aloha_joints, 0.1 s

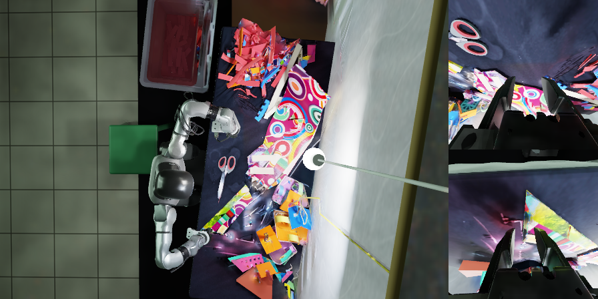R joints -42 -96 70 -22 -69 -18 21, 197 -253 20, 30 5 -95, 2 100 6, 30. L joints -102 100 -93 -2 39 -65 -35, 237 260 115, 20 -5 -98, -6 100 -6, 44. Camera 258 211 2006, -3 -2 -100, 99 16 -3
[-1.786, 1.743, -1.626, -0.031, 0.680, -1.130, -0.619, 0.53, -0.732, -1.672, 1.230, -0.391, -1.210, -0.310, 0.370, 0.37]

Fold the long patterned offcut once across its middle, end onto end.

[-1.786, 1.743, -1.626, -0.031, 0.680, -1.130, -0.619, 0.55, -0.723, -1.646, 1.238, -0.370, -1.226, -0.297, 0.371, 0.36]
